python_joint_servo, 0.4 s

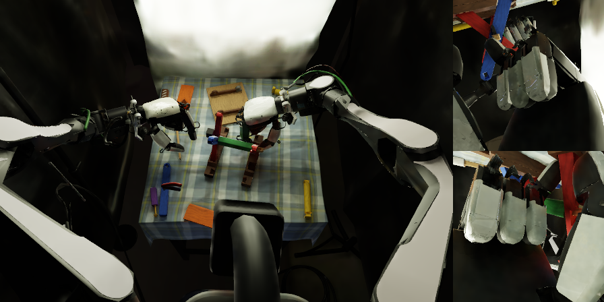R joints -23 -92 114 -93 68 25, 425 -52 35, -79 18 -58, -25 -97 3, 13, tips 45 91 65, 46 52 71, 24 75 6, 38 73 -9, 50 73 -26. L joints 55 -62 89 39 -64 -11, 407 142 73, -57 -75 -35, 74 -64 17, 29, tips 38 -100 72, 39 -44 74, 23 -73 11, 38 -73 -4, 48 -73 -18. Camera -12 25 755, 50 1 -86, 3 -100 1
right.servo_j([-0.406, -1.598, 1.981, -1.629, 1.193, 0.438])
right.gripper.move(0.013)
right.move_thumb(0.045, 0.091, 0.065)
right.move_index(0.046, 0.052, 0.071)
right.move_middle(0.024, 0.075, 0.006)
right.move_ring(0.038, 0.073, -0.009)
right.move_little(0.050, 0.073, -0.026)
left.servo_j([0.954, -1.087, 1.561, 0.673, -1.121, -0.193])
left.gripper.move(0.029)
left.move_thumb(0.038, -0.100, 0.072)
left.move_index(0.039, -0.044, 0.074)
left.move_middle(0.023, -0.073, 0.011)
left.move_ring(0.038, -0.073, -0.004)
left.move_little(0.048, -0.073, -0.018)

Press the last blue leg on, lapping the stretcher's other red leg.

right.servo_j([-0.403, -1.605, 1.986, -1.629, 1.208, 0.446])
right.gripper.move(0.000)
right.move_index(0.046, 0.051, 0.071)
left.servo_j([0.860, -1.072, 1.606, 0.963, -1.185, -0.141])
left.gripper.move(0.035)
left.move_thumb(0.038, -0.099, 0.072)
left.move_index(0.039, -0.045, 0.074)
